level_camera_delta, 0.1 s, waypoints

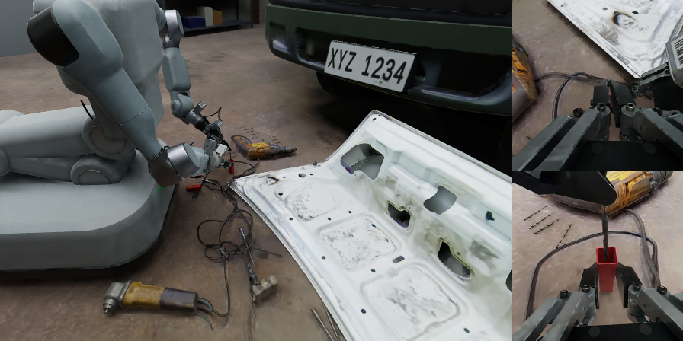R -124 769 1122, 40 58 71, 87 0 -49, 19. L -128 686 1124, 73 62 -29, -38 1 -93, 4. Camera 829, 0 58 81, 100 0 0

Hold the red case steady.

R500500500500501500481 L499522500500500500496
